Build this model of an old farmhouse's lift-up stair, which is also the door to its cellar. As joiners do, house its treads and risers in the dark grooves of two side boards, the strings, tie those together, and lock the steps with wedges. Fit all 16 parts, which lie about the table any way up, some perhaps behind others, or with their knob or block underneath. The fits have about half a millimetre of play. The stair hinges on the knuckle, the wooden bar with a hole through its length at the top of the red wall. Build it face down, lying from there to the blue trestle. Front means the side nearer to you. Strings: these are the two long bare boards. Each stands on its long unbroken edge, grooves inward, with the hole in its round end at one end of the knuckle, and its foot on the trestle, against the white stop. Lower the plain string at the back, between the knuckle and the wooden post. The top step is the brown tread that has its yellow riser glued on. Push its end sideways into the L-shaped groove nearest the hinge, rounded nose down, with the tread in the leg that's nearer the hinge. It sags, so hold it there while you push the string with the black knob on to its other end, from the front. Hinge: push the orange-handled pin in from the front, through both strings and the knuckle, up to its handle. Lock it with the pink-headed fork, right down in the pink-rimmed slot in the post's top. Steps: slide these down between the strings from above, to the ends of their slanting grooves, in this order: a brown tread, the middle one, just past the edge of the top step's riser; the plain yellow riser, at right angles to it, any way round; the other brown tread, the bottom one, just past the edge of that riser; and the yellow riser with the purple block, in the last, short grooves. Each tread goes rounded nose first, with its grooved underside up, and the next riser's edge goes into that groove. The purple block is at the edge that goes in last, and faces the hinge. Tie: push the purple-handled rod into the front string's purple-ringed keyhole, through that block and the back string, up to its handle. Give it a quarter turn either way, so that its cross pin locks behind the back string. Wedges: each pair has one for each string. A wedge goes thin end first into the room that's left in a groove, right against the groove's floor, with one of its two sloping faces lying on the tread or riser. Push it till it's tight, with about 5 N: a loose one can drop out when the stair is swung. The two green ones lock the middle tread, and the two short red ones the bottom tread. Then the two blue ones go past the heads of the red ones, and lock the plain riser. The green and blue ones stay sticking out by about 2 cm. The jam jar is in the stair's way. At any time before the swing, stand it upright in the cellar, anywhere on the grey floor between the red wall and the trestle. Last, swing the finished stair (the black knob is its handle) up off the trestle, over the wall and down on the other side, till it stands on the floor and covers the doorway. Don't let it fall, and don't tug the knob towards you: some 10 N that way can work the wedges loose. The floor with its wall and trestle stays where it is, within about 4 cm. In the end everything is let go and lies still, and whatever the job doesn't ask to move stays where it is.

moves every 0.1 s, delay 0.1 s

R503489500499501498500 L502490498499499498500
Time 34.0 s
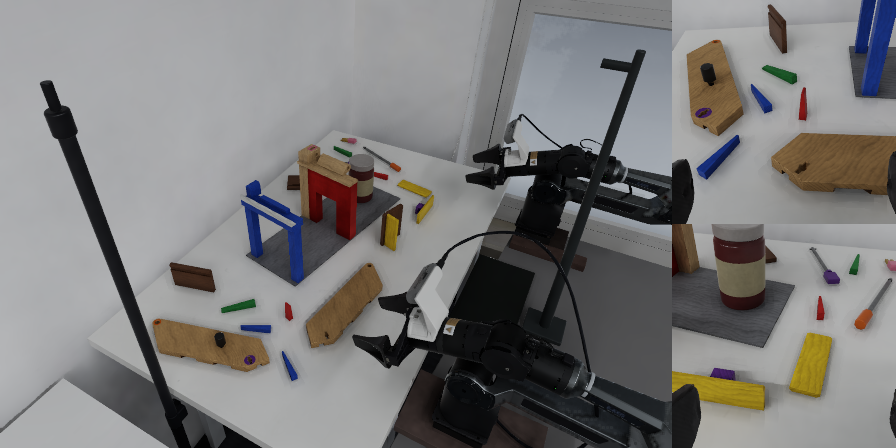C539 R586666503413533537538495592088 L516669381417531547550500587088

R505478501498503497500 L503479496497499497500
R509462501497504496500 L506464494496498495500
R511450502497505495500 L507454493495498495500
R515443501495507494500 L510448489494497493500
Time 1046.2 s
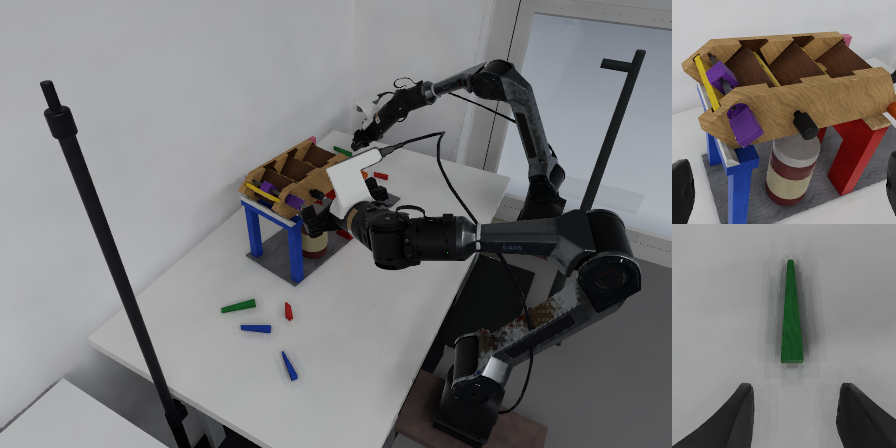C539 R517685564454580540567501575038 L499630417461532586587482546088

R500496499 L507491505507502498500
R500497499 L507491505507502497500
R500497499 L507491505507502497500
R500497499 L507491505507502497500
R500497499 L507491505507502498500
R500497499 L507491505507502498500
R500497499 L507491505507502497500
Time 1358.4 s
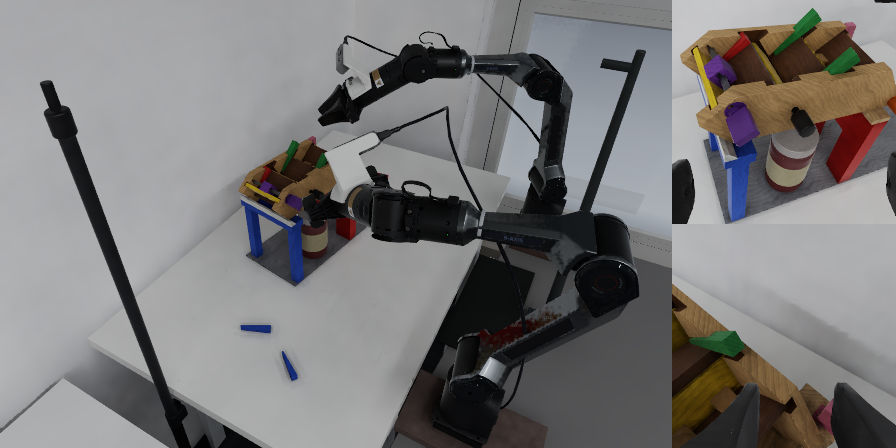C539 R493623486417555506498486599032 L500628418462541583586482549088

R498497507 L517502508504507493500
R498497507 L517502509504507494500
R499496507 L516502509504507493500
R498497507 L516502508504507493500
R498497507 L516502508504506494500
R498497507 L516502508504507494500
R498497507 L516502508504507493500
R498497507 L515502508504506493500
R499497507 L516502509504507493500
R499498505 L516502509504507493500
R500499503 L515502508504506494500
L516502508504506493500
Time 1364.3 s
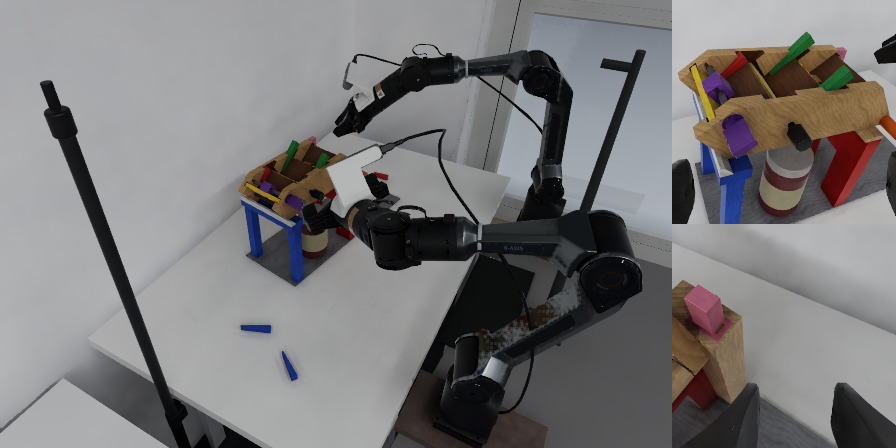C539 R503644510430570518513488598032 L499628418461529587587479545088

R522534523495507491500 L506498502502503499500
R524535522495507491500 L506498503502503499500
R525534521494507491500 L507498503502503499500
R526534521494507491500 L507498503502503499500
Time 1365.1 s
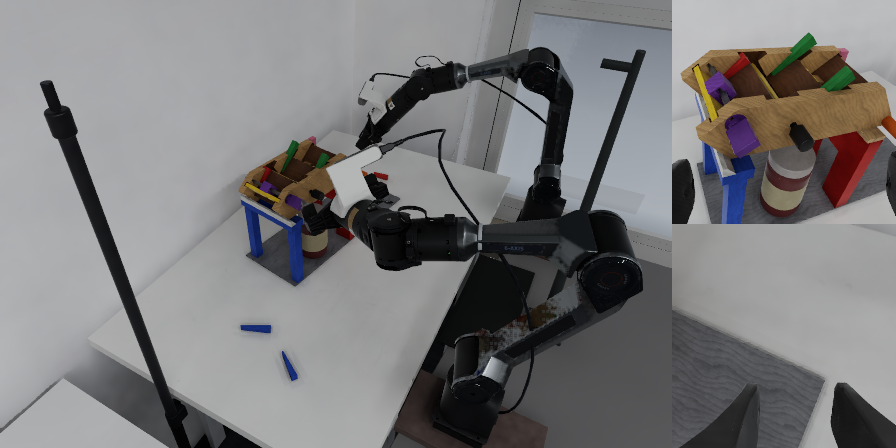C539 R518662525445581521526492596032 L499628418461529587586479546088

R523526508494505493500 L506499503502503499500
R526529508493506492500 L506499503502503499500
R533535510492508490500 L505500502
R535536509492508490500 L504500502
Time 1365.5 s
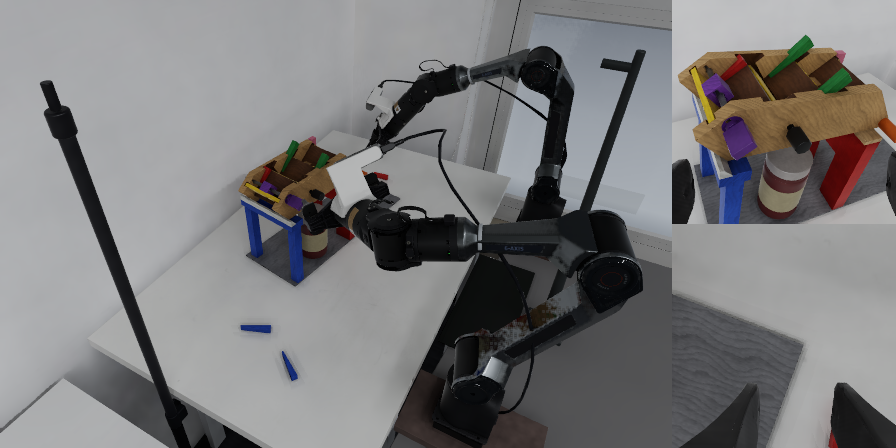C539 R526669530451585521532495595032 L500628418461528588587479545088

R533533507492507491500 L504500502
R530529504492506492500 L504500502
R525525502493505493500 L505500502
R517519498494504494500 L505500502
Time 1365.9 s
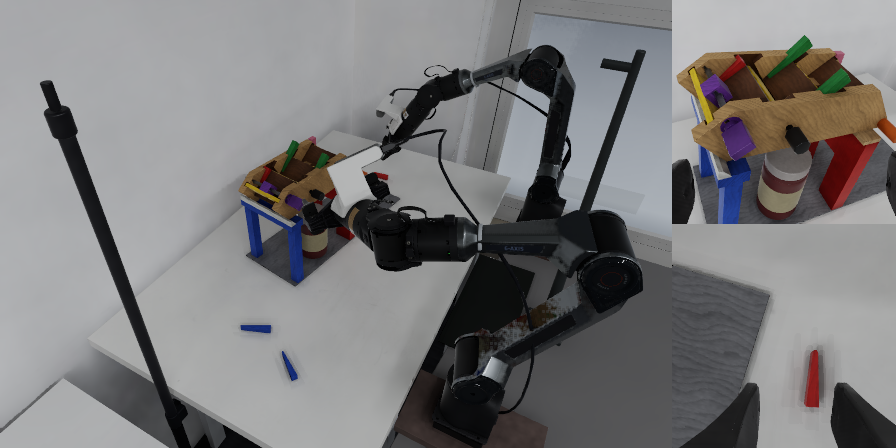C539 R535675534457588521538497592032 L500628418462528588587478545088

R516518496494503494500 L504500501
R516518495494503494500 L503500501
R517519496493503494500 L503500501
R516518496493503494500 L503500501
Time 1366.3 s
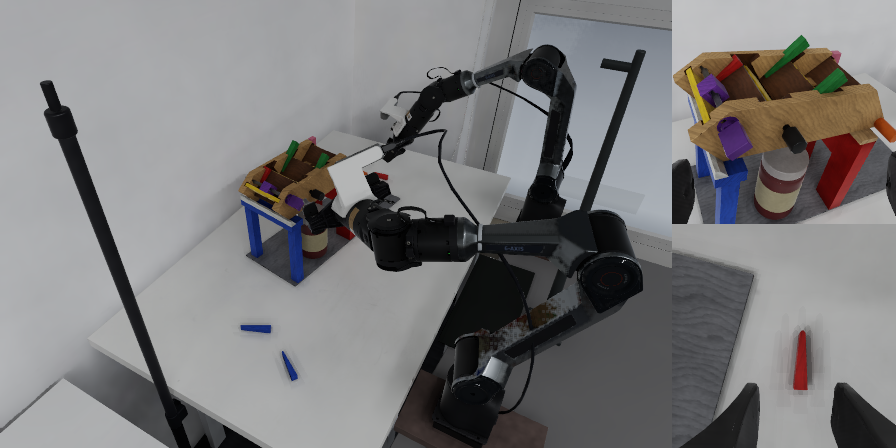C539 R538678535459589520541498591032 L500628418462528588587478544088

R515517495494503494500 L502500501
R514517494494503494500 L502500501
R515518494494503494500 L502500501
R514517494494502495500
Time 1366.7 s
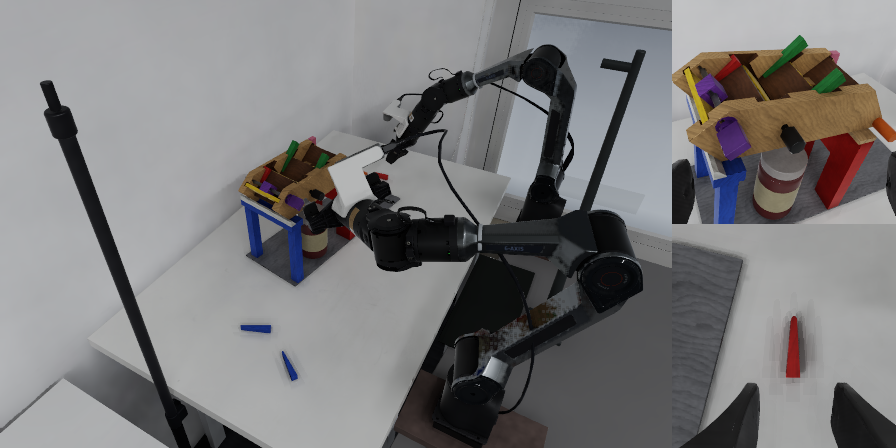C539 R540679536461590520542499591032 L500628418462527589587478544088

R512515494494502495500
R509513493495501495500
R508512492495501495500
R508512492495501495500
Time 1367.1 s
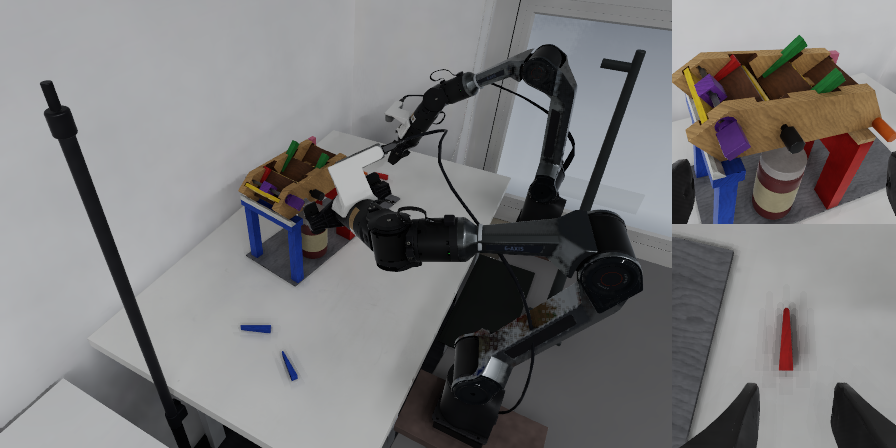C539 R541680536461590520543499590032 L501628418463527589587478543088

R508512492494501495500
R508512492494501495500
R508512492495501495500
R508513492495501495500
R507513492495501495500
R507512492494501495500
R507513491494501495500
R507512492495501495500
R508513492495501495500
R508513492495501495500
R507513491495501495500
R507512492495501495500
R507512492495501495500
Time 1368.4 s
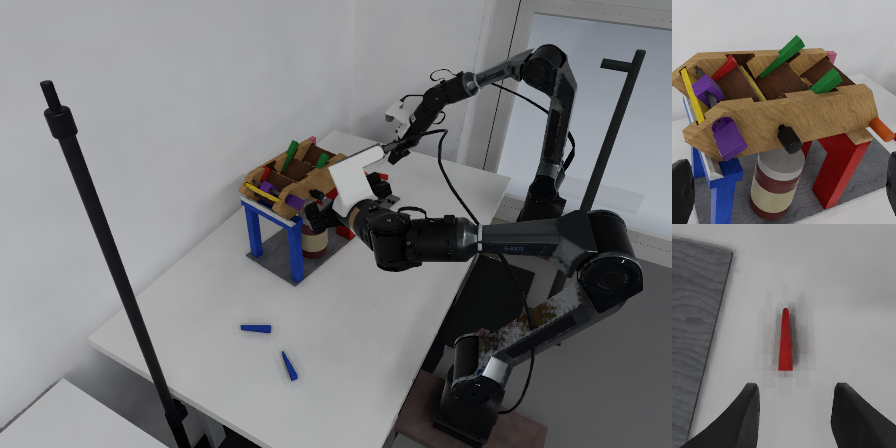C539 R541680536461590520544499590032 L501628418463527589587478543088

R507513491495500495500
R507513491495500495500
R508512492495500495500
R508512492495500495500
R508513492495500495500
R508513492495501495500
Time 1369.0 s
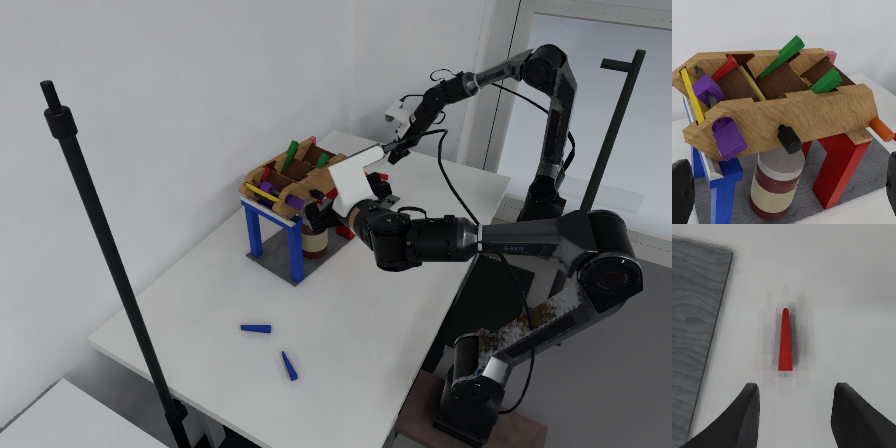C539 R541680536461590520543499590032 L501628418463527589587478543088

R508513492495501495500
R508513492495501495500
R507513491494501495500
R507513491494501495500
R508512491494501495500
R508513492495501495500
R508513492495501495500
R507512492495501495500
R507513491494501495500
R508513491494501495500
R508513492495501495500
R508513492495501495500
R508513492495501495500
R507513491494501495500
R507513491494501495500
R508513491495501495500
R508512492495501495500
R508512492495501495500
R507513491494501495500
R507513491494501495500
R508513491495501495500
R508513492495501495500
R508513492495501495500
R507512492495501495500
R507512492495501495500
R507512492495501495500
R507513491495500495500
R507513492495500495500
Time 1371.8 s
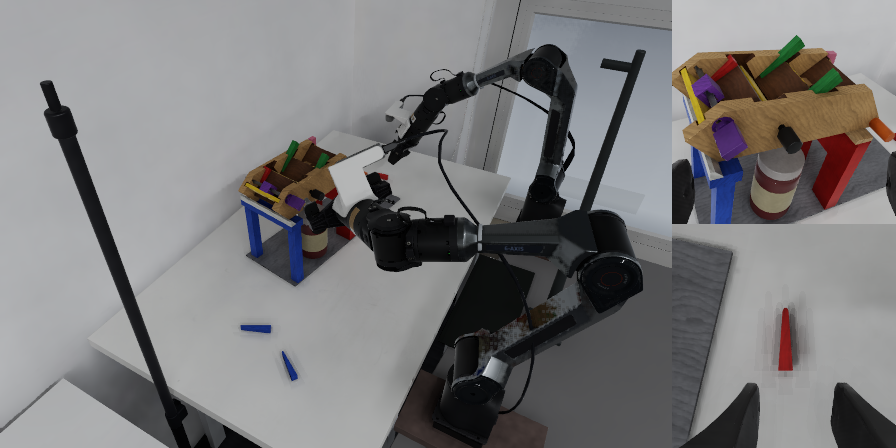C539 R541680536461590520544499590032 L501628418463527589587478543088

R507512492495500495500
R507512492495500495500
R507512492495500495500
R507512492495500495500
R507512492495500495500
R507512492495500495500
R506511494496500496500
R504508496497500497500
R503505497
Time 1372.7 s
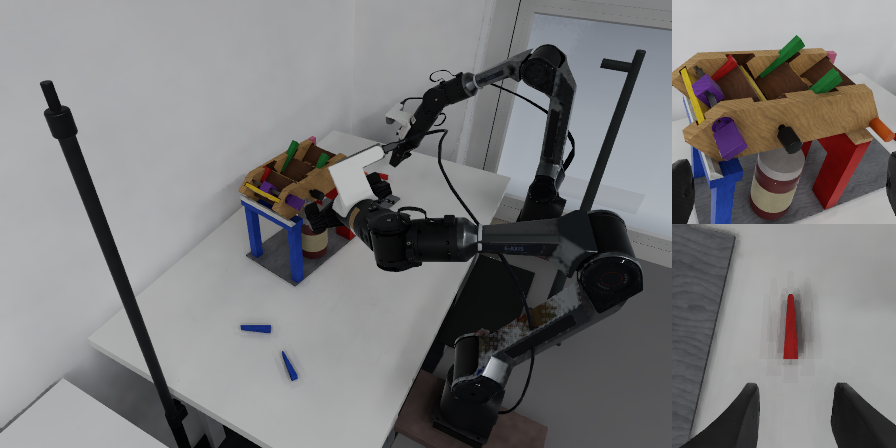C539 R542681535464592517544501590032 L501628418463527589587478543088

R502504498
R502504499
R502504499
R502504499
R502504499
R502504499
R502503499
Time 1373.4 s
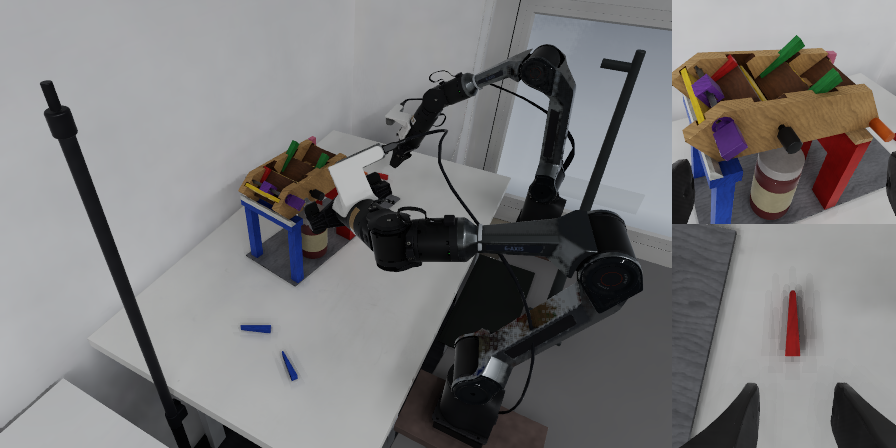C539 R543682535464592516544501590032 L501628418463527589587478543088

R502502499
hold
hold
hold
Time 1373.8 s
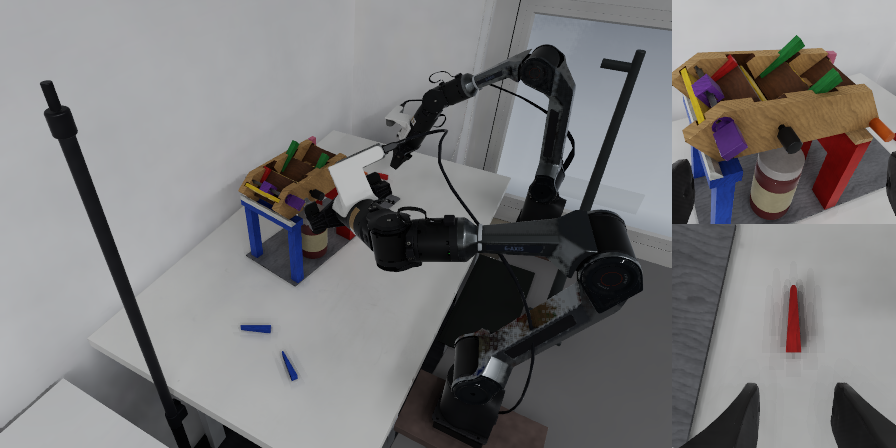C539 R543682534465592516544501590032 L501628418463527589587478543088

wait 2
R496509502
R493518504
R493516504
R491515504
R490513505
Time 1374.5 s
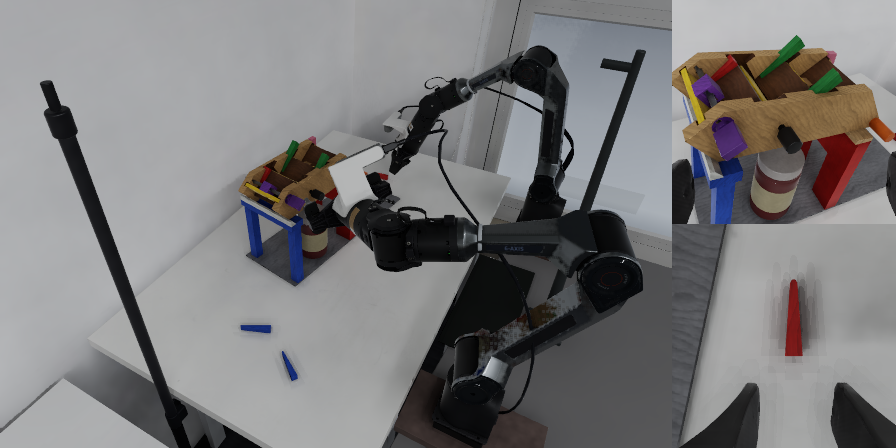C539 R543687535467593515544502590032 L501628418463527589587478543088

R489514504
R491508503
R491505503502500502500
R491504502503499502500
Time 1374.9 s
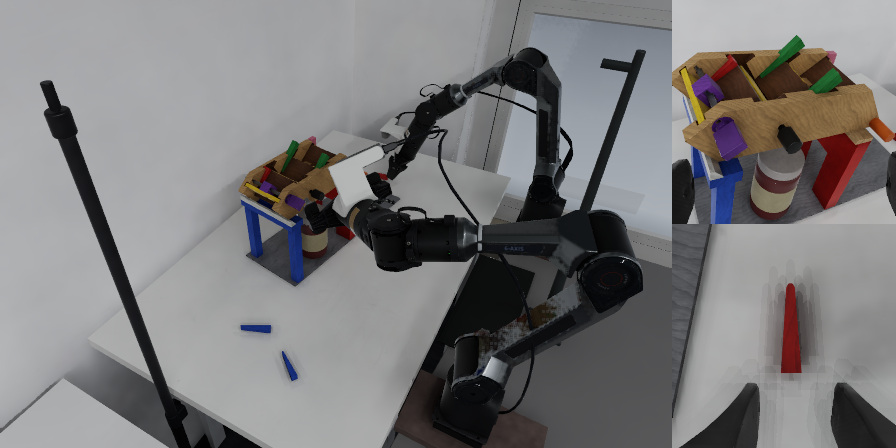C539 R541693536467593515545502589032 L501628418463527589587478543088

R490504502502499502500
R490504502502499502500
R491504502502499502500
R489503503503499503500
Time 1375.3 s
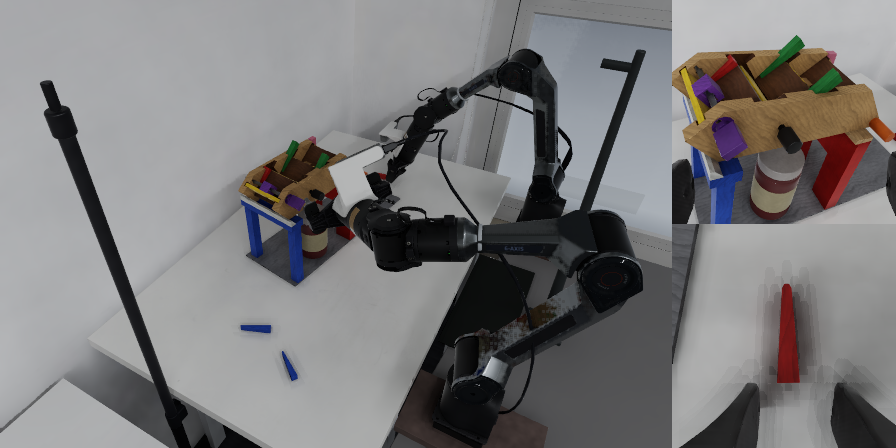C539 R541696536468594515546502589032 L501628418463527589587478543088

R489501503503499503500
R490498502502499503500
R492498500
R494498500
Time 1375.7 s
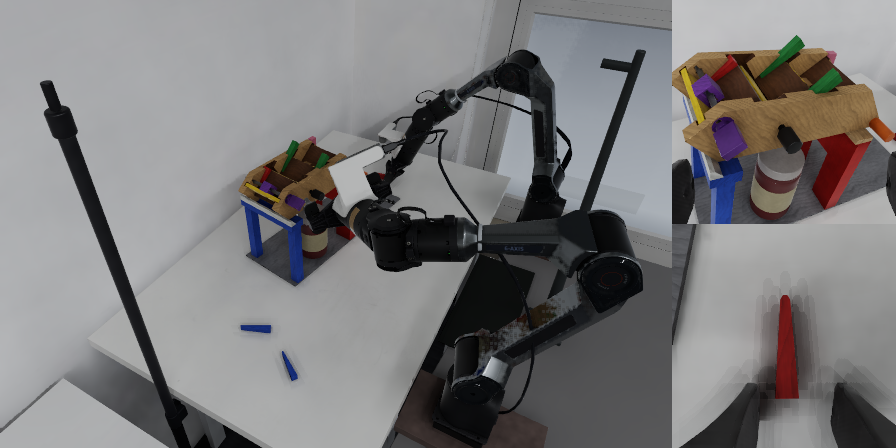C539 R540697537467593516546501589032 L501628418463527589587478543088

R494498500
R494498500
R494498499
R494498499
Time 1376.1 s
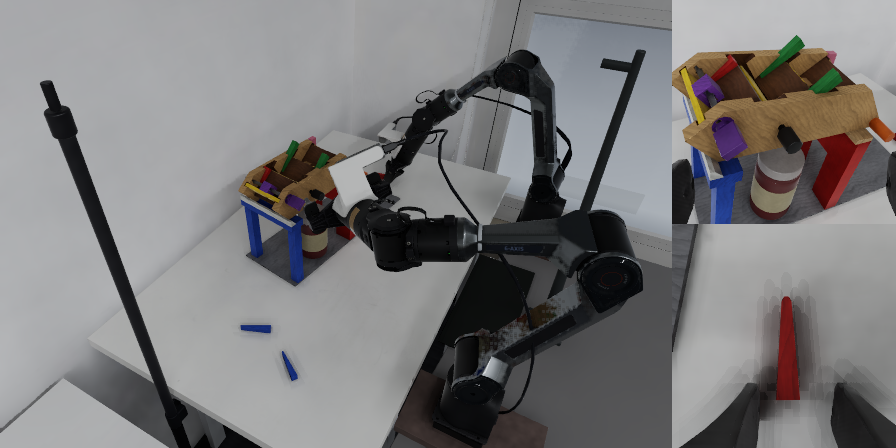C539 R539697537466593516545501589032 L501628418463527589587478543088

R494498499
R494498500
R494498500
R495498500
R495498500
R495498500
R495498500
R495498500
R495498500
R496498500
R497498500
R498498500
hold
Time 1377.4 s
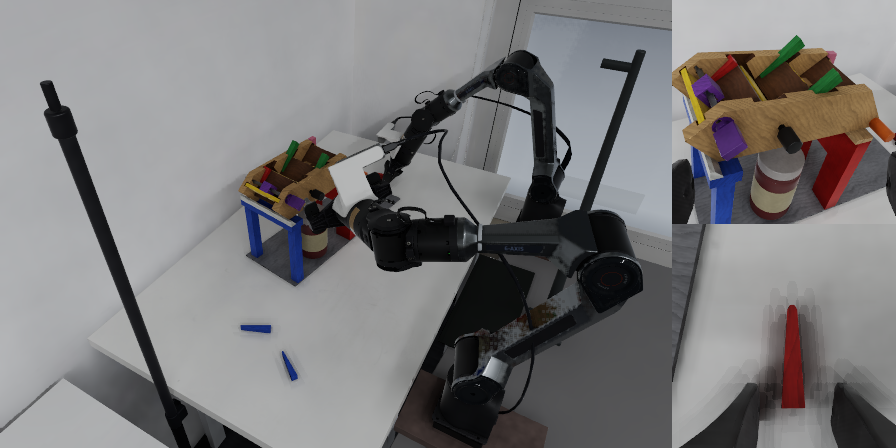C539 R538697537466592516545501589032 L501628418463527589587478543088

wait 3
R500499501501500500468
R500499501501500500468
R500499501500500500482
R500499501500500500493
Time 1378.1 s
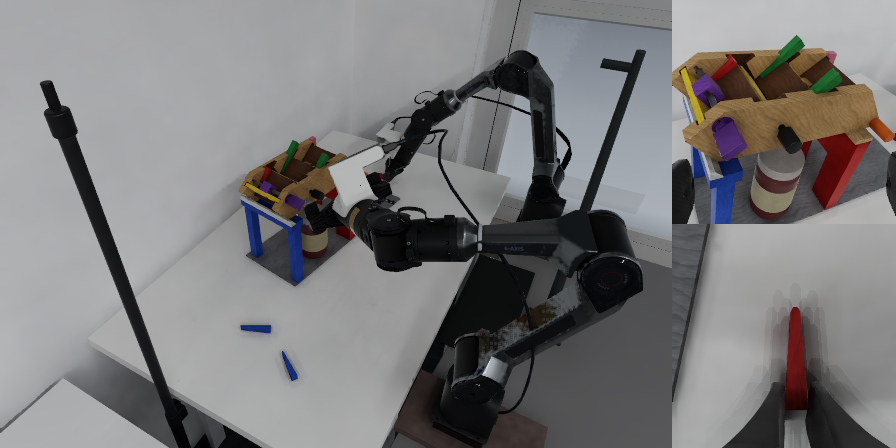C539 R538697537465592516545501589009 L501628418463527589587478543088

R500499501501500500493
R501499501501500500493
R501492501
R501484501
R501478501
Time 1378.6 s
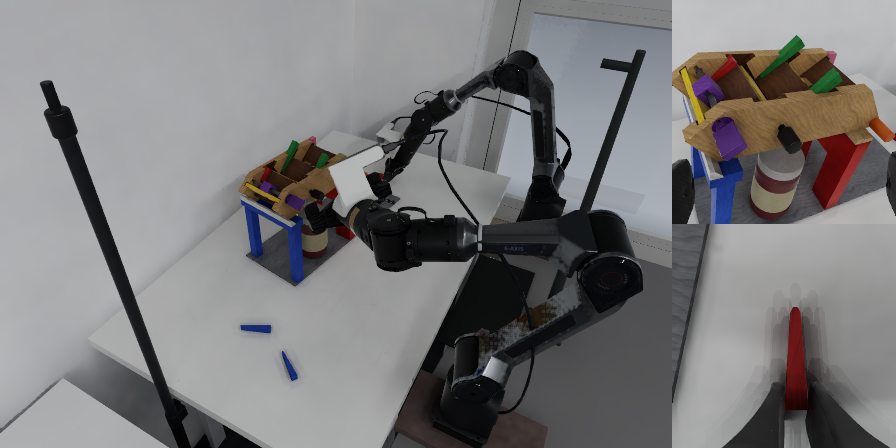C539 R538696537465592516545501589009 L501628418463527589587478543088

R501472501
R501478500
R502486500
R503492500
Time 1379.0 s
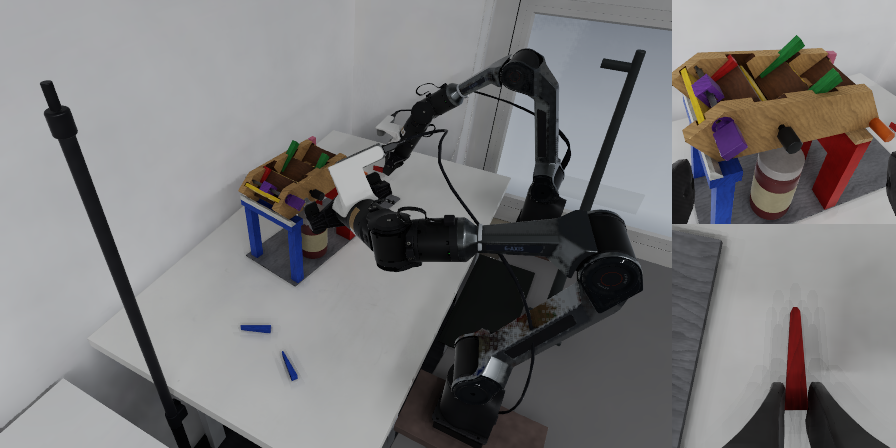C539 R538691537465592516545501589009 L501628418463527589587478543088

R503493500
R502493501
R502493501
R502494500
R501494500
R501494500
R502494501
R502494501
R502494501
R501493501
R501494500
R501495500
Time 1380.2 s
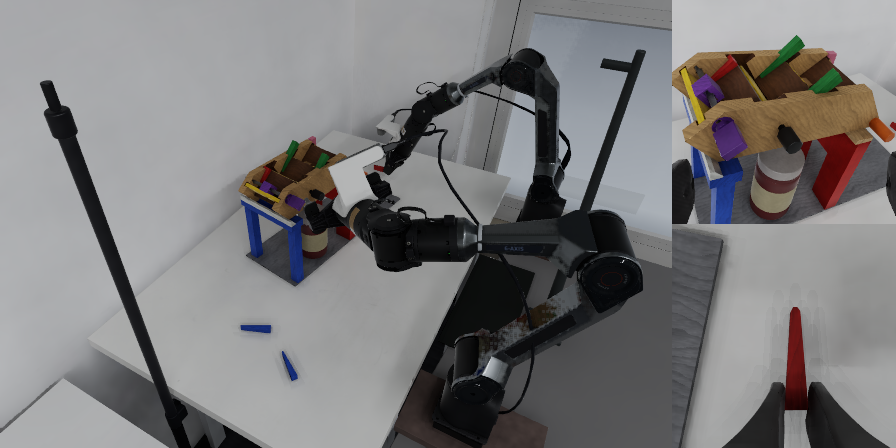C539 R538690537465592516545501589009 L501628418463527589587478543088

R501495500
R502495501
R502496501
R501496500
R501496500
R501496500
R501496500
R501496500
R501496500
R501496501
R495487495501496502493 L497508498495499501460
R488478490502492504492 L494515497490498502460
R481469484503489506492 L489521494486497504462
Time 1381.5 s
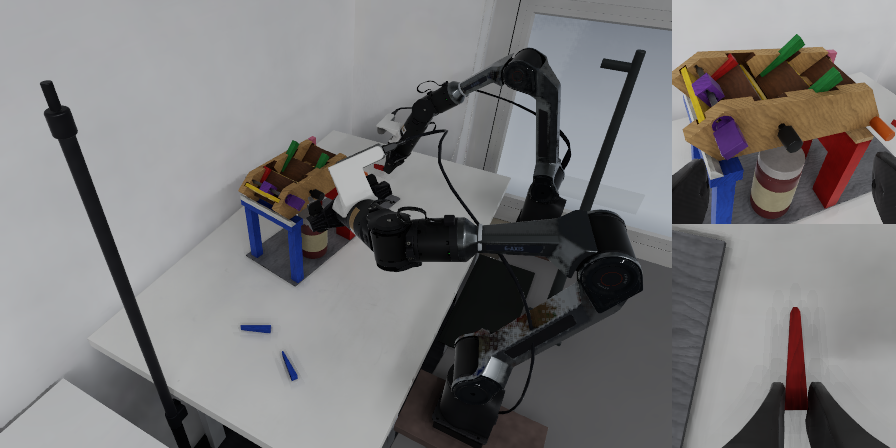C539 R537689536465592517543500590009 L501629418463529588588479544065

R478464480503487507492 L486524493484496505482
R482469482502489506492 L488518493486497505493
R483469480502489506492 L487515493486497506500
R483468478502489506492 L485514492486497507500
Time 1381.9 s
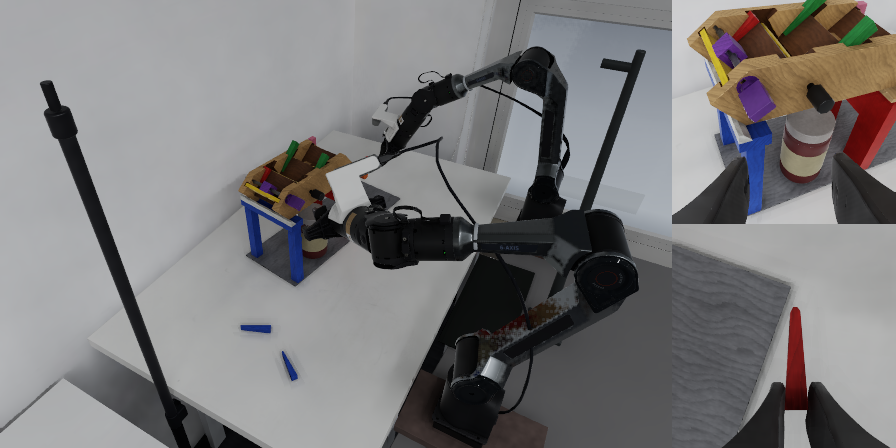C539 R531678530456589514529500596009 L498637415460542582587490548036

R483466477502488507492 L483513491485496508500
R483464475502487508492 L481511489485495509500
R484463474502487508492 L480509489485495510500
R485464475502488508492 L479507489485496511500
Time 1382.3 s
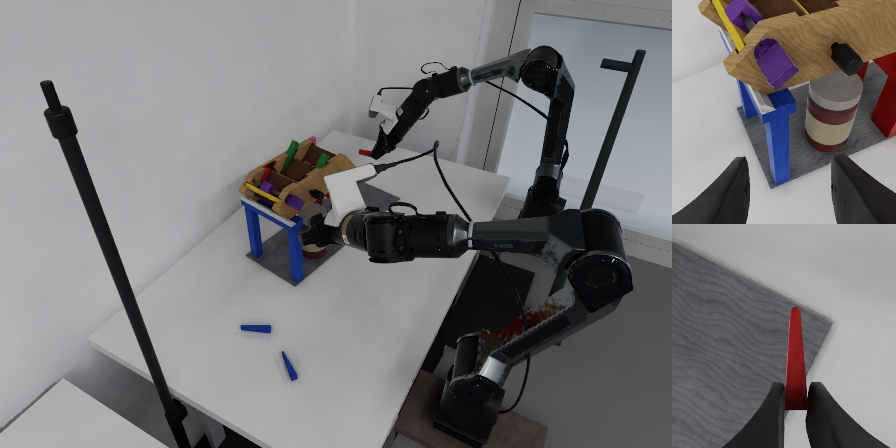C539 R526668523449585510515498599009 L495642412457551574587502549036

R486463474502488508492 L478505488485496513500
R487462473502487509492 L476502488485496514500
R488463473502488509492 L476500488486496514500
R489463472502488509492 L475496488487496516500
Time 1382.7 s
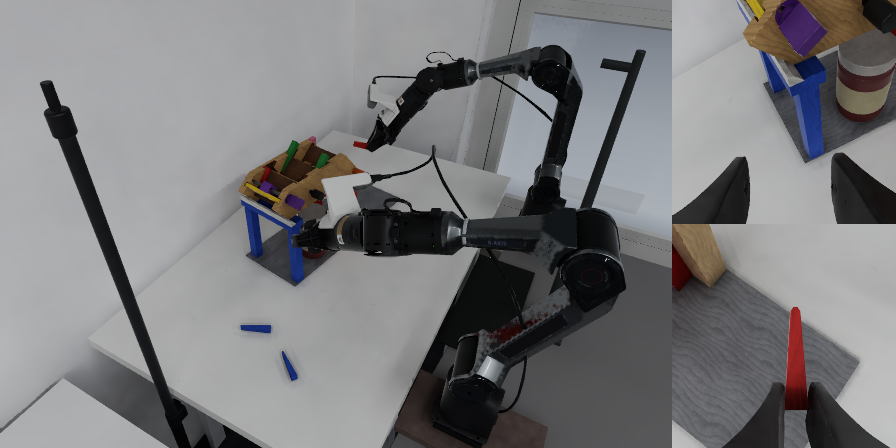C539 R522657515441581504501496600009 L491646409452558566586516548036

R490462471502487509492 L474494488487496517500
R491464472502488509492 L474491489487496518500
R493463471502488510492 L472488490487497519500
R494463471502488510492 L472485491488497520500
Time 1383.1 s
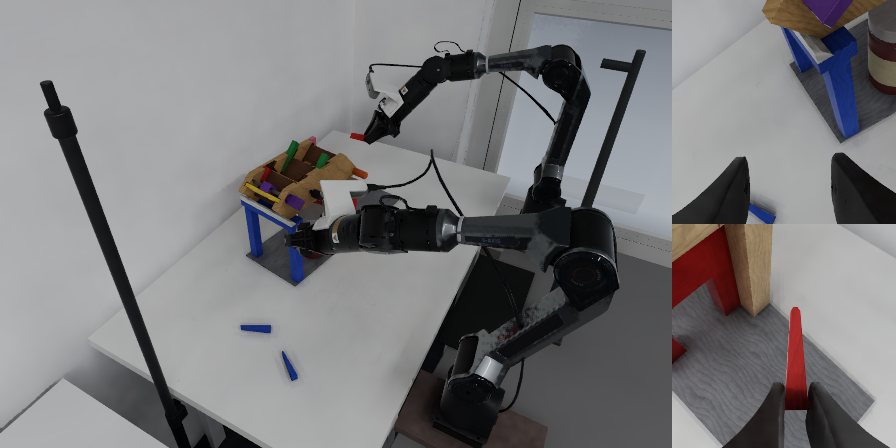C539 R520647506435576498487491599009 L486648406447561558584531545036

R495465473501489509492 L472483492489497520500
R495474481500492507492 L476482493492497517500
R496478483499494507492 L478480495494498517500
R497480485499495506492 L479478496495498517500
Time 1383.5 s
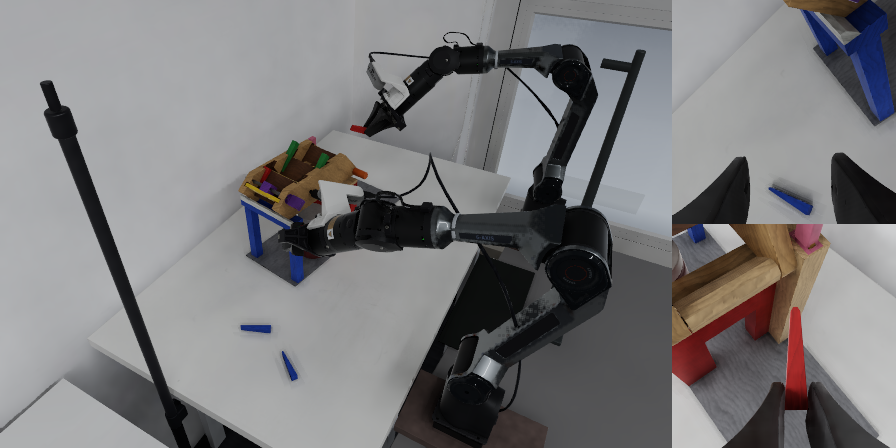C539 R519639500431572493478488597009 L483649405442562553582541541036

R497480485499495506492 L479477496495498517500
R497481486499495506492 L480477496495498517500
R497484488499496505492 L481477497496498516500
R496485490499497505492 L481477497497498515500
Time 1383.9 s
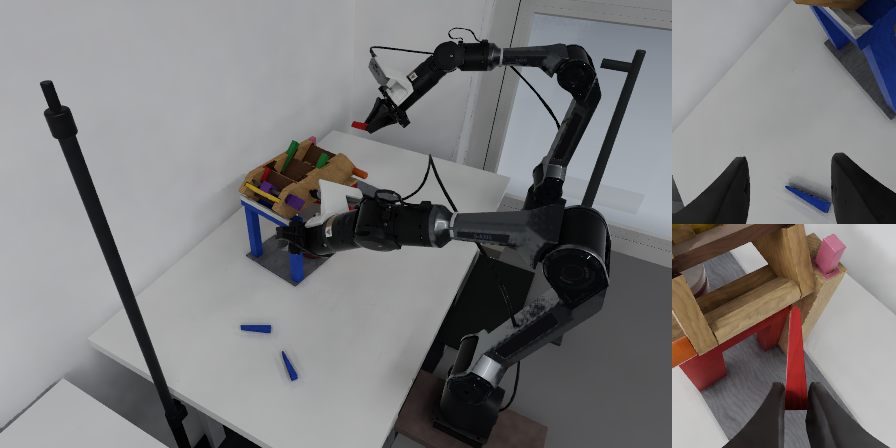C539 R520635496429569490472485595009 L481648404439561551579548537036

R496486491498498504492 L481476497498498515500
R496487491498498504492 L482475497498498515500
R496487491498498505492 L482475497498498516500
R496488492498498504492 L482475498498498515500
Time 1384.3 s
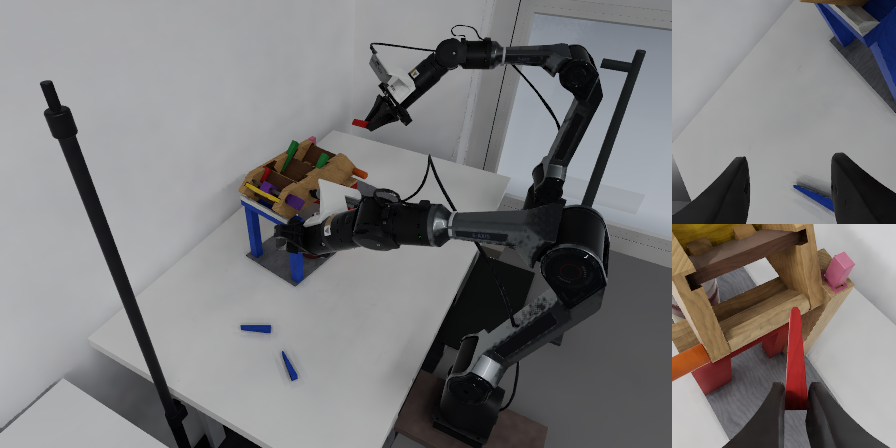C539 R520633494428568489470484594009 L480648404438561550579550536036

R496490494498499504492 L483476498499498514500
R496492496497500503492 L484477498499498513500
R496493497497500503492 L485476498500498513500
R496493497497500503492 L485476498500498513500
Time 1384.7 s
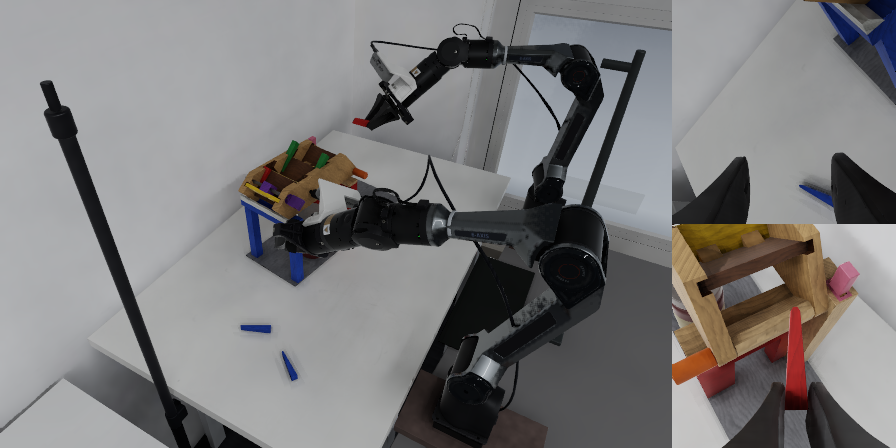C539 R520631493427568488468483593009 L479648404438560550578551535036

R496494497497500503492 L485476498499498513500
R496494497497500503492 L485476498500498513500
R496494497497500503492 L485476498500498513500
R496494497497501503492 L485477498500498513500
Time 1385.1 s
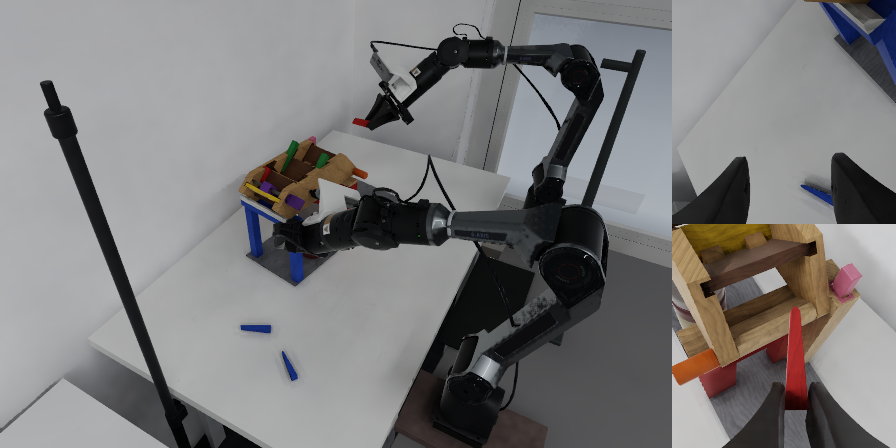C539 R520631493427568487467483593009 L479648404438560550578552535036

R496494498497501503492 L485477497500497513500
R496494498497501503492 L485477497500497513500
R496495499497501502492 L485477498500497513500
R496495498497501502492 L486477498500498513500
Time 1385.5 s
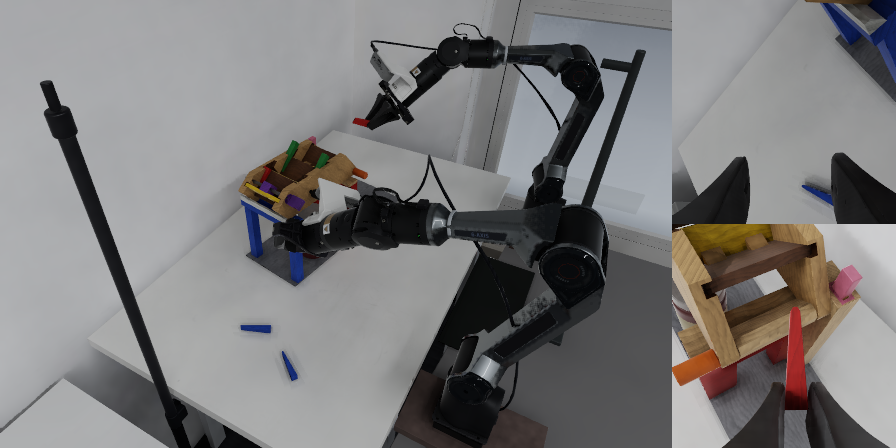C539 R520631493427567487467483593009 L479648404437560549578552535036

R496495498497501502492 L486477498500498512500
R496495498497501503492 L486477498500498512500
R496495499497501503492 L486477497500498512500
R496495499497501503492 L486478497500498512500
R495495498497501502492 L486478498500498512500
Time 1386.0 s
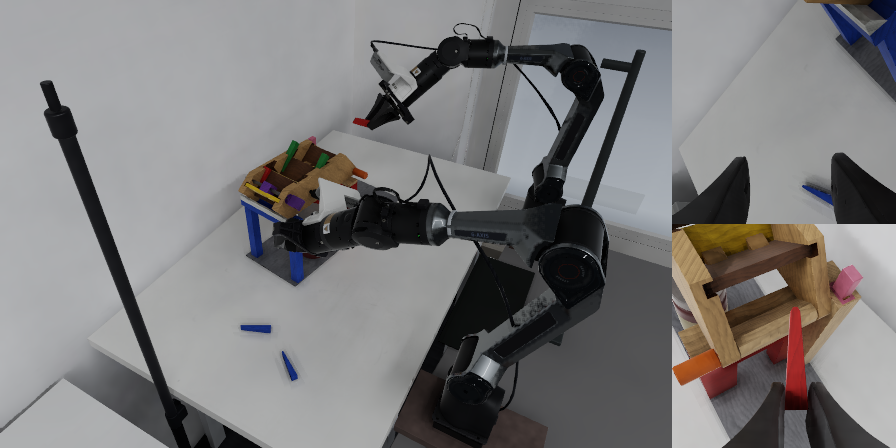C539 R520631493427567487467483593009 L479648404437560549578552535036

R495495498497501502492 L486478497500498512500
R496495498497501502492 L486478497500498512500
R496496499497501502492 L486478497500498512500
R496496499497501502492 L485478497500497512500
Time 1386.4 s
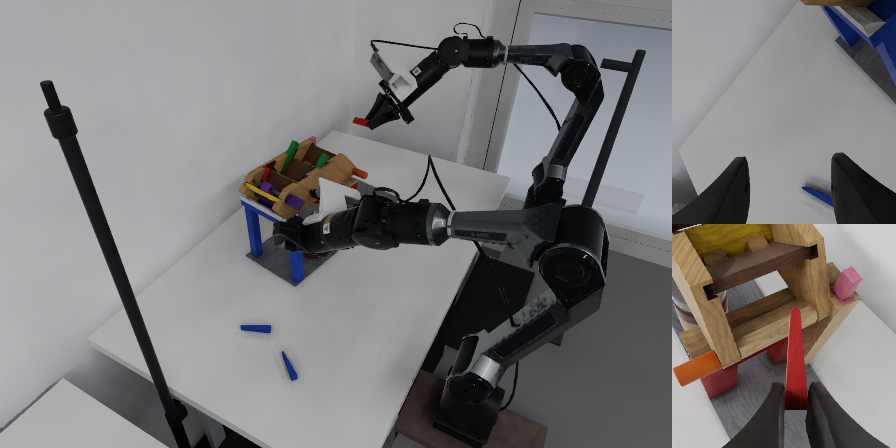C539 R520631493427567487467483593009 L479647404437560550578552535036

R496496499497501502492 L485478496500497512500
R496496499497501502492 L485478496500497512500
R496496498497501502492 L486478497500497512500
R496496499497501502492 L486478497500497512500
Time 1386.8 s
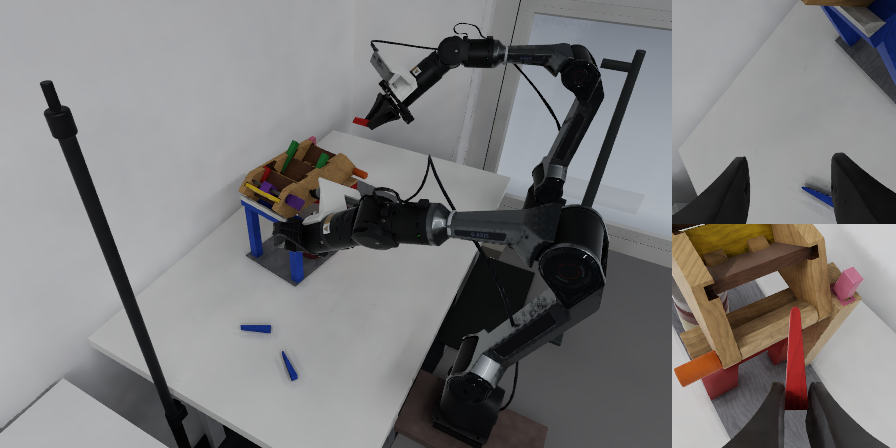C539 R520631492427567486467483593009 L479648404437560550578552535036

R496497500 L485478497500498512500
R496498500 L486477497500498513500
R497498500 L486477497500498513500
R497498501 L485478497500497512500
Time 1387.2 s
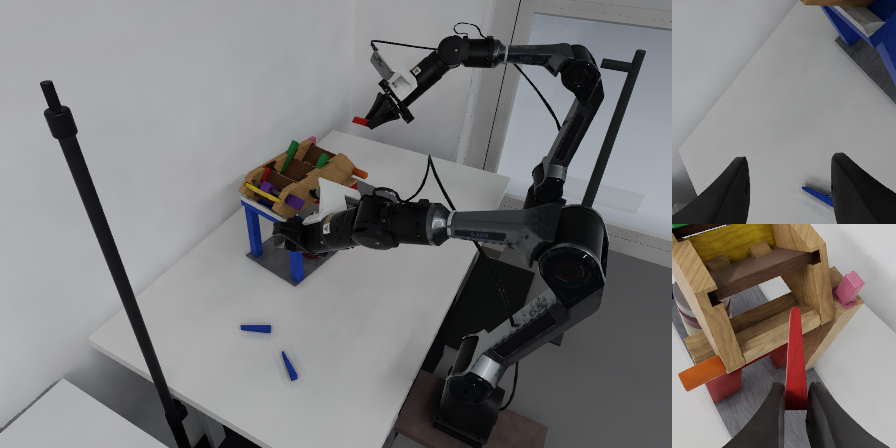C539 R520630492427567486467484593009 L479648404437560550578552535036

R497498501 L485478496500497512500
R497498501 L486478496500497512500
R497498501 L486477497500498512500
R497498501 L486477497500498512500
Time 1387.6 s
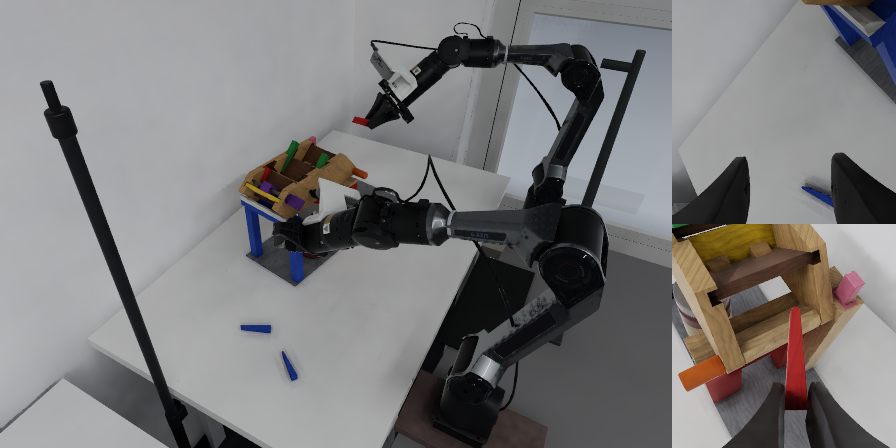C539 R520630492427567486467484593009 L479648404437560550578552535036

R497499501 L486477497500498513500
R497499501 L485478497500497512500
R498500502 L485478496500497512500
R498500502 L486478496500497512500
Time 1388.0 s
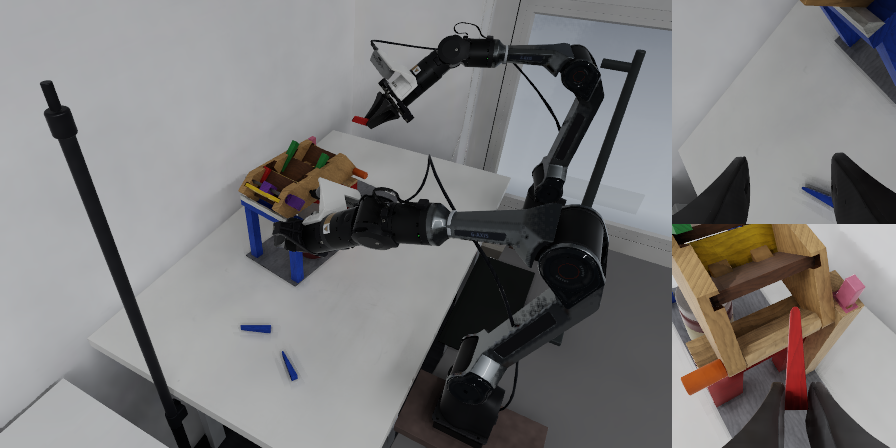C539 R519630492426566485468485593009 L479648404437560550578552535036

R498501502 L486477497500498513500
R498501502 L486478497500498512500
R498501502 L485478496500497512500
R498501502 L485478496500497512500
